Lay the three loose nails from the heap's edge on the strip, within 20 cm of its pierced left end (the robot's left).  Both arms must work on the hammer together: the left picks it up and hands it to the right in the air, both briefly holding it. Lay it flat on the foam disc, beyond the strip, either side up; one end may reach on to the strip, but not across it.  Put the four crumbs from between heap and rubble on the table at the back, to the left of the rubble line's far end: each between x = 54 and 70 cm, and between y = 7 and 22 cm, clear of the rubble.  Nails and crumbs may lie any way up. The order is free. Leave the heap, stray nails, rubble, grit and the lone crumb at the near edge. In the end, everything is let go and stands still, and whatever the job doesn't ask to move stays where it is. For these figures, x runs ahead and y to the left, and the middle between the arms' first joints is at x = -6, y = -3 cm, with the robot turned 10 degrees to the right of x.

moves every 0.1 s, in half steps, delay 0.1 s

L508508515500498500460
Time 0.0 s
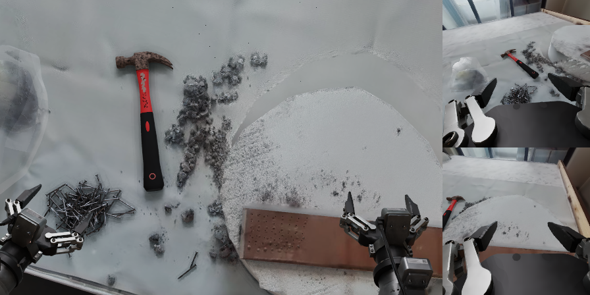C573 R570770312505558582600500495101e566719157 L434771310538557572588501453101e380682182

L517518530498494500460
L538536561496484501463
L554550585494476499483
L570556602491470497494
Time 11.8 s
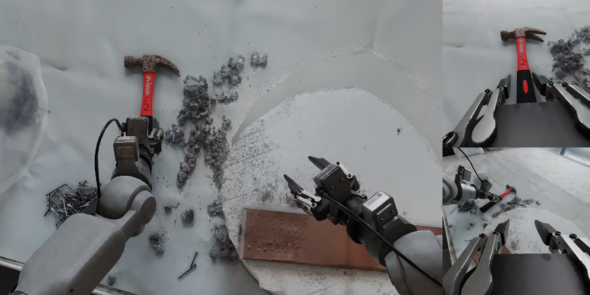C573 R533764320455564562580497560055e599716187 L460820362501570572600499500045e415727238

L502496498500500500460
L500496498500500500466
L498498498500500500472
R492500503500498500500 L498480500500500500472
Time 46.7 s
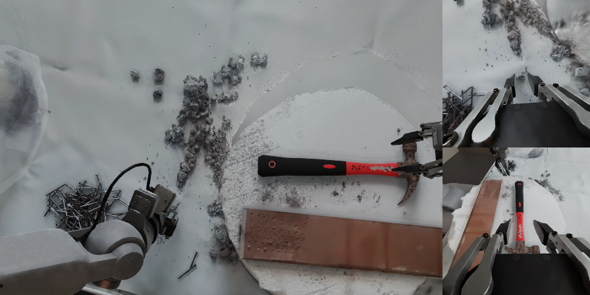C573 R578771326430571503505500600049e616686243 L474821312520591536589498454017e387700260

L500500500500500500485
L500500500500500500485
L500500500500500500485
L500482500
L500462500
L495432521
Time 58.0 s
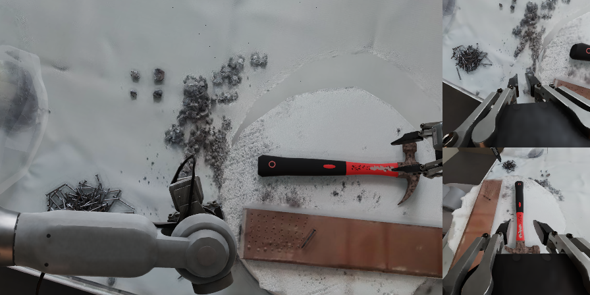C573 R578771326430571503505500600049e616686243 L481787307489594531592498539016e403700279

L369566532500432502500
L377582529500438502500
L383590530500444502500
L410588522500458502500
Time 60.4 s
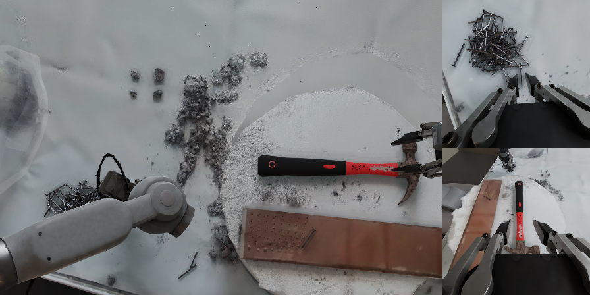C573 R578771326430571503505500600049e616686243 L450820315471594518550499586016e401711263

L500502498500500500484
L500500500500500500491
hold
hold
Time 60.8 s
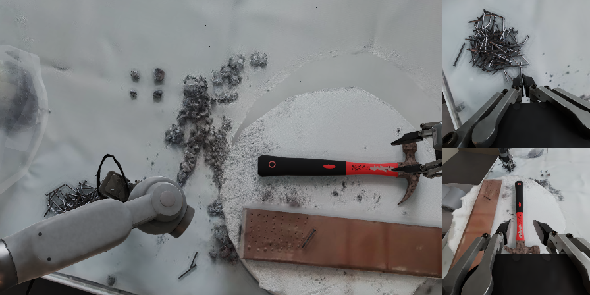C573 R578771326430571503505500600049e616686243 L450820314471594518550499586003e401711263

hold
L513488494
L528474486500502500499
L554436486500520498499
L567404486500538498499e487486508
L573384491502554498499e479478511
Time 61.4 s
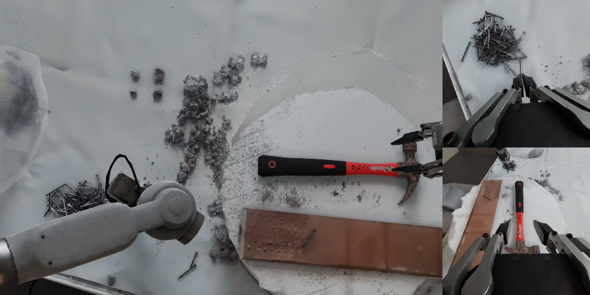C573 R578771326430571503505500600049e616686243 L456812312472594519557500582003e401710265

L578384484501560496499
L582400483502564498499
L584416483502566498499e499454559
L584438481500568500499
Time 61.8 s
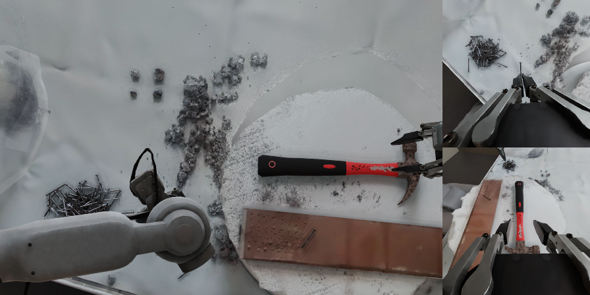C573 R578771326430571503505500600049e616686243 L474790309485594530589499546003e399703272

L585452477500566500499
L595468475502566498499
L603478472502566498499
L607490469500564500499
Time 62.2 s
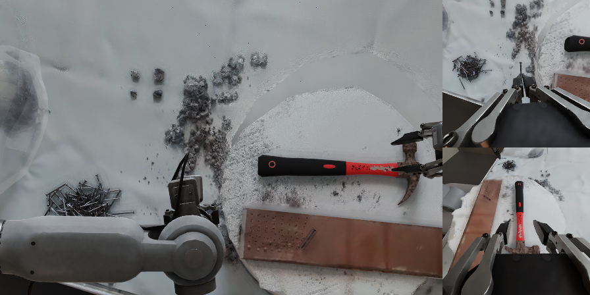C573 R578771326430571503505500600049e616686243 L492783304501594534600499500003e404700280

L614496468500564498499e556494546
L623500469500564498499e568496546
L625502469502562502499
L617510472502552500499
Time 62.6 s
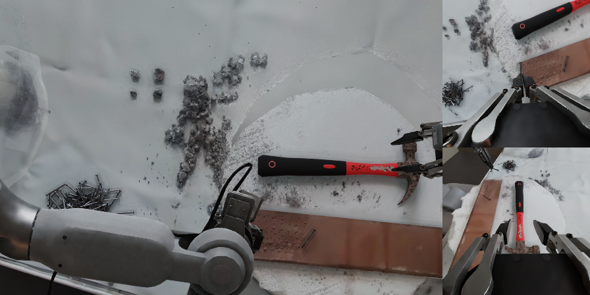C573 R578771326430571503505500600049e616686243 L518783297516594529590498455003e416700287

L603518474500544500499
L561536487500522502499
L534546497502506502499
L506544499
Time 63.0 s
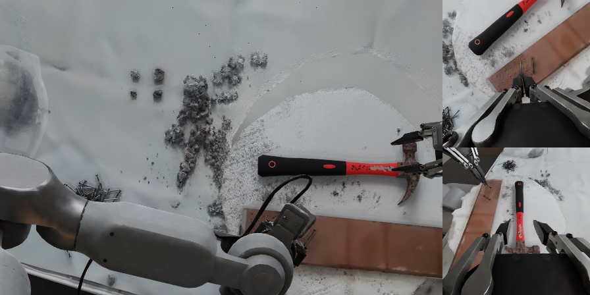C573 R578771326430571503505500600049e616686243 L533788294522594526579498439003e428702291

L499534496
L498518498
L498508498
hold
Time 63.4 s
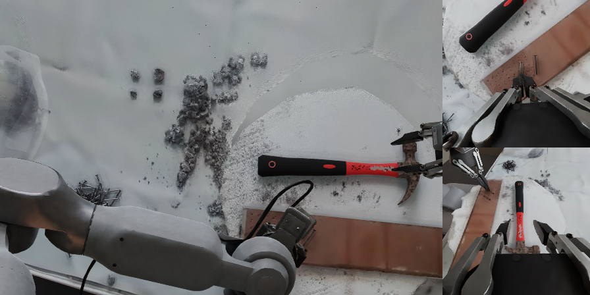C573 R578771326430571503505500600049e616686243 L533792293521594526579499439003e429704290

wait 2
L500500498500500500515
L500500498500500500515
L500500498500500500512
hold
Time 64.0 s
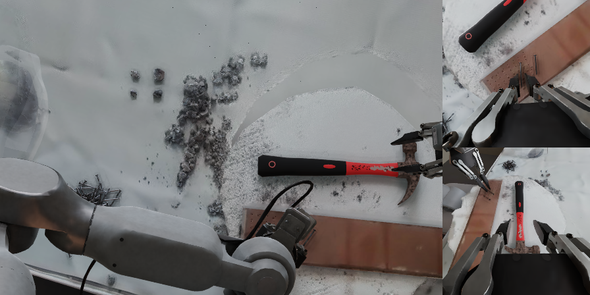C573 R578771326430571503505500600049e616686243 L533792293521594526579499439015e429704290

hold
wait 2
L498480500
L498460500500496500500
L470450503500488498500
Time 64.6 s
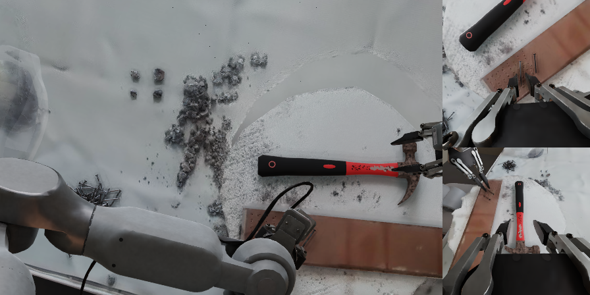C573 R578771326430571503505500600049e616686243 L532789292520594526580499440016e427703289

L442450503500482498500
L395474500500476500500
L373492493500470498500
L353506490498464500500
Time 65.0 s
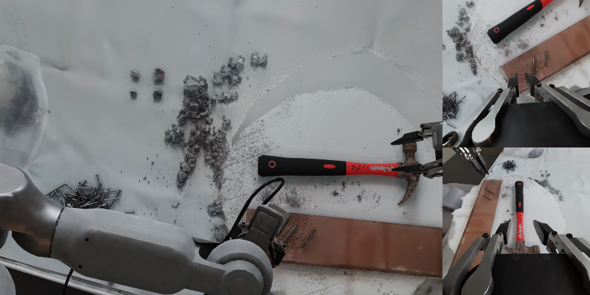C573 R578771326430571503505500600049e616686243 L514784294517594530589499455016e414700286

L352506486498462500500
L353510488500460500500
L353514490498458500500
L355524490498456500500e405466422
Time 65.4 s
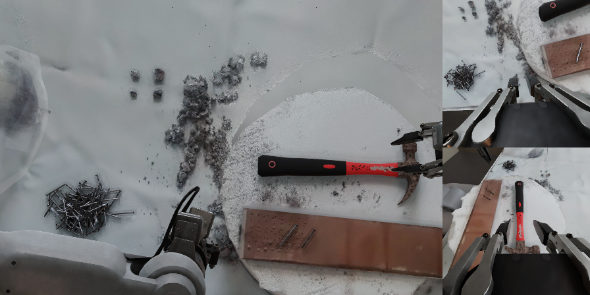C573 R578771326430571503505500600049e616686243 L484786292507594533598498483016e392694275

L356530496500456500500e415466420
L357544494498456500500
L358550500498456502500
L357556504501458504500
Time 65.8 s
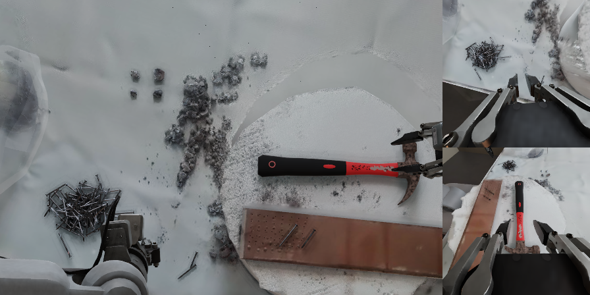C573 R578771326430571503505500600049e616686243 L457794291498594533599498514016e377686262

L355558504501460504500
L359558502498464502500e464466451
L363554505500468502500e469470454
L393558504501474504500
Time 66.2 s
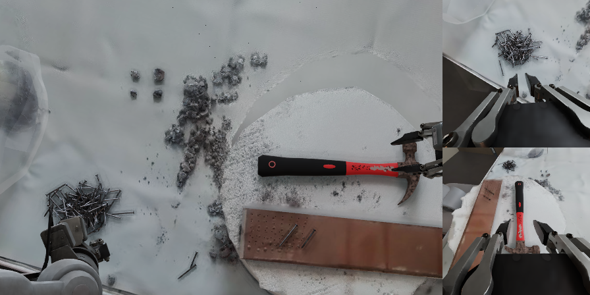C573 R578771326430571503505500600049e616686243 L430805291490594531592497539016e371680254

L422562504501480504500
L462552504500488502500
L478540503500492502500
L497520505
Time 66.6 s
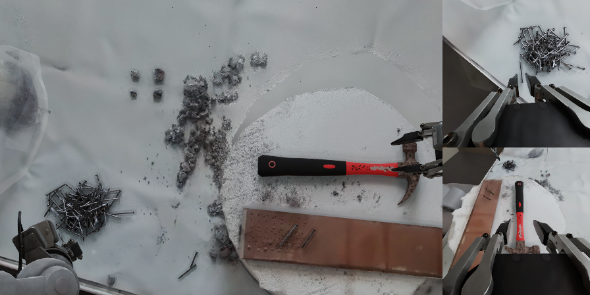C573 R578771326430571503505500600049e616686243 L420815291485594530588499547016e370680251

L496508503
L499500504
hold
L499500504
L499500504
hold
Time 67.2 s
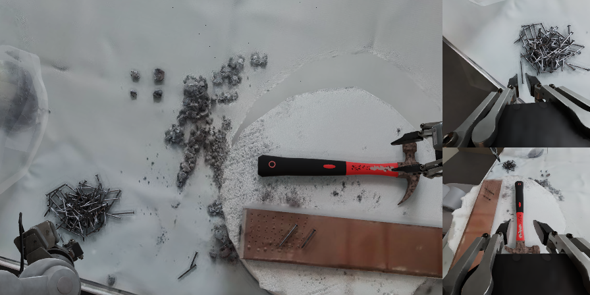C573 R578771326430571503505500600049e616686243 L420816291484594530588499548016e371682251

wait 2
L501510504
L499518508500496500500
L501522506
L499522504
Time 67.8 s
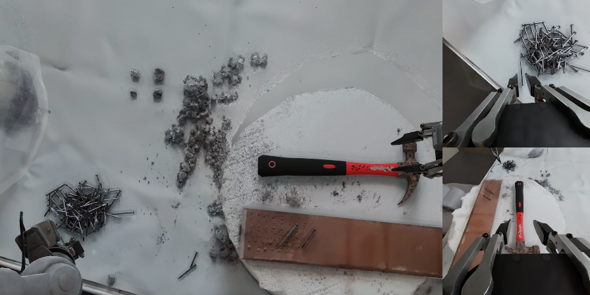C573 R578771326430571503505500600049e616686243 L420818292484594529587499549016e372683252

L498514502
L498506498
hold
hold
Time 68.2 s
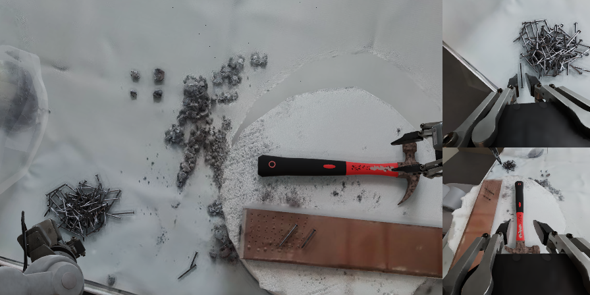C573 R578771326430571503505500600049e616686243 L420820293484594530587499550016e372685252

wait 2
L500500498500500500484
L500500500500500500484
L500500500500500500491
hold
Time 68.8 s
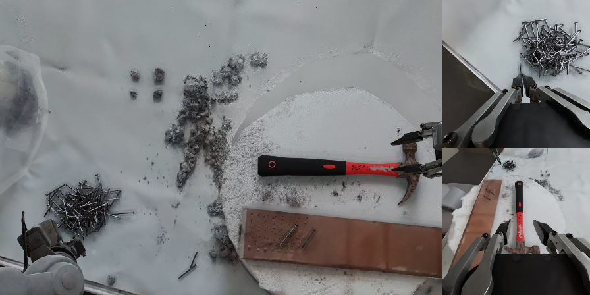C573 R578771326430571503505500600049e616686243 L420820293484594530587499550004e372685252

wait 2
L510490488
L521478479
L560456481500512498498
L586440493500522498498
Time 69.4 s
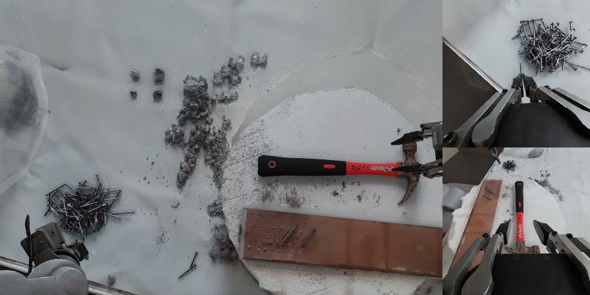C573 R578771326430571503505500600049e616686243 L423818291484594530587499549004e373685252

L612424503500532498498
L623418507500536498498
L630416506499542496498e516520512
L629416509499546496498e518522511
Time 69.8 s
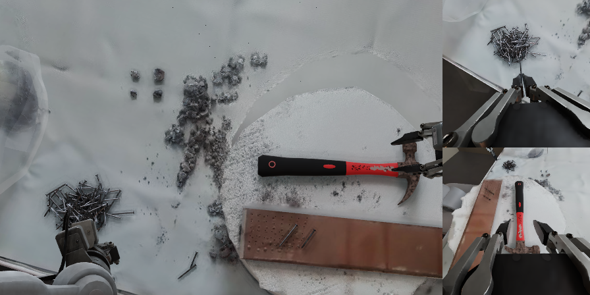C573 R578771326430571503505500600049e616686243 L446801291492594533597500523004e375687256

L628422507501548496498
L633424510501552496498
L637438509502554498498
L641448511502554498498
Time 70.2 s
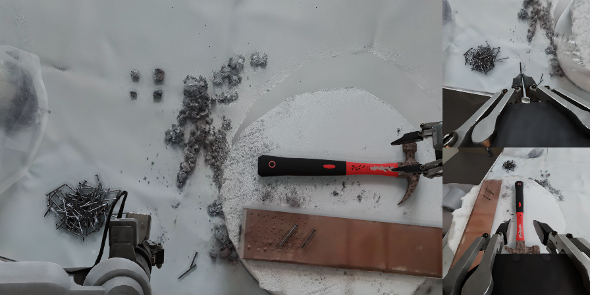C573 R578771326430571503505500600049e616686243 L469789292503594533600500492004e381692261

L643468508502550498498e573554543
L643478510502548498498e583556542
L639492511500542500498
L636496516502536500498
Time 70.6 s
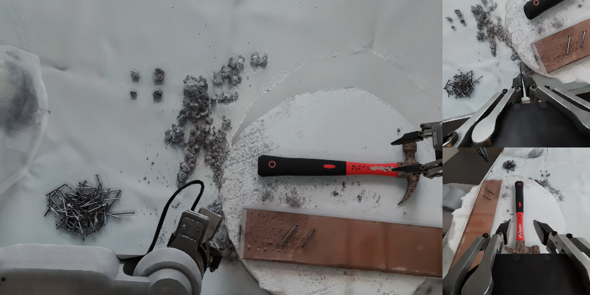C573 R578771326430571503505500600049e616686243 L498783292516594529590498457004e395702270

L618510514502530500498
L599522509500524500498
L560536509500512502498e558502538
L531544507e539496530
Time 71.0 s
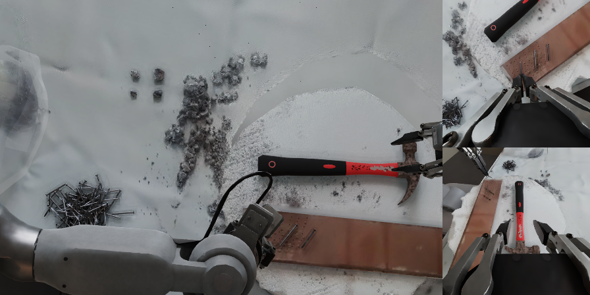C573 R578771326430571503505500600049e616686243 L523786293522594525580497440004e413708278

L505542507
L501530504
L498514502
L500506498e502492510
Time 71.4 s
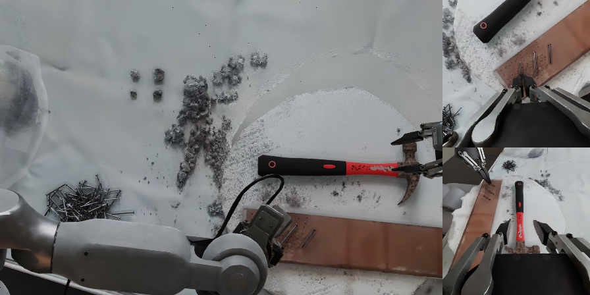C573 R578771326430571503505500600049e616686243 L523792294521594526580499439004e417707281

Le502492510
hold
hold
L500500502500500500522
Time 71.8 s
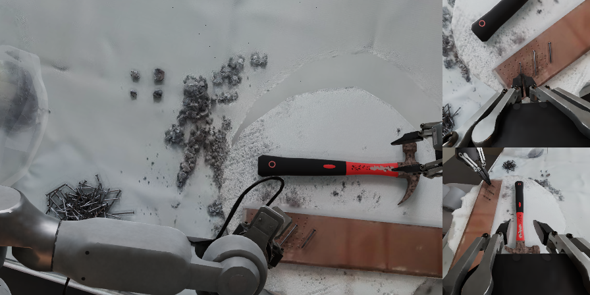C573 R578771326430571503505500600049e616686243 L523793294521594526580499439004e417707282

L500500502500500500522
L500500502500500500518
L500500500500500500505
hold
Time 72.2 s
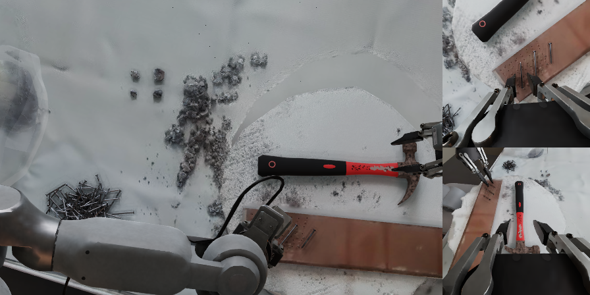C573 R578771326430571503505500600049e616686243 L523793294521594526580499439024e417707282

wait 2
L500480500
L498460500
L486426504
L469404507e464452528
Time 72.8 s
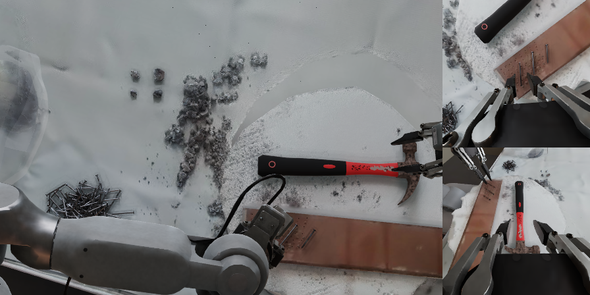C573 R578771326430571503505500600049e616686243 L522788293521595525580499439024e416705283

L457410509e452440528
L451428510
L454456501
L467468499
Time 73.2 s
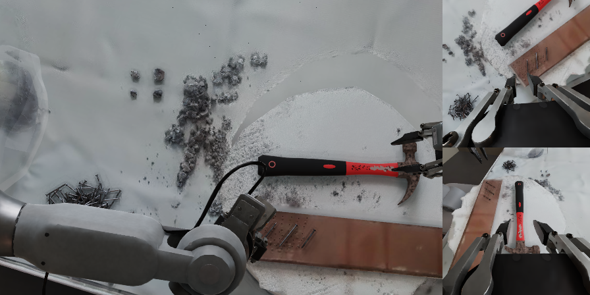C573 R578771326430571503505500600049e616686243 L514773294521594525580499440024e408696287

L486482502e486470512
L492492503e496476515
L498498502
hold
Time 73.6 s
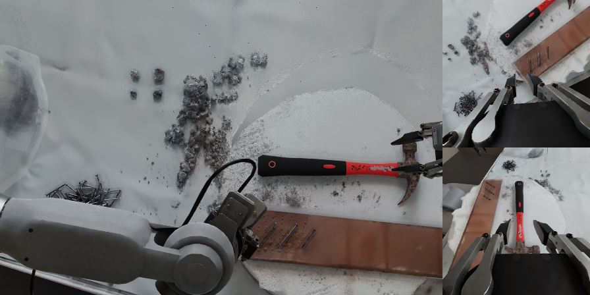C573 R578771326430571503505500600049e616686243 L511770294521594526580499439024e405692288

hold
hold
hold
hold
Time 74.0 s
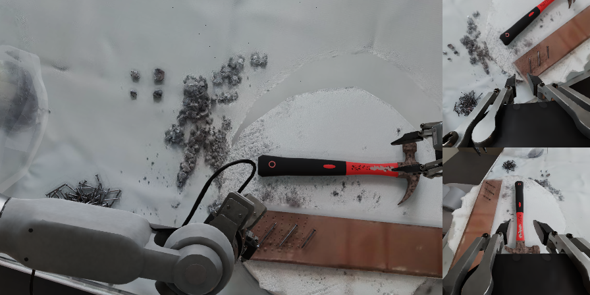C573 R578771326430571503505500600049e616686243 L511770294521594526580499439024e405692288

hold
hold
hold
hold
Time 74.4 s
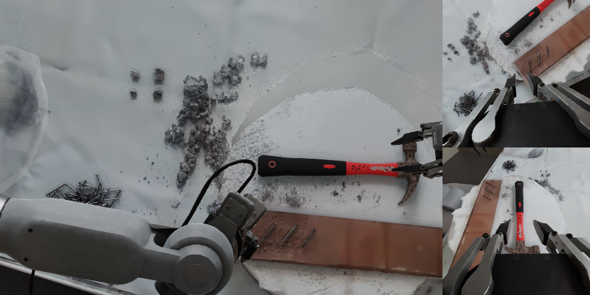C573 R578771326430571503505500600049e616686243 L511770294521594526580499439024e405691288

hold
hold
hold
hold
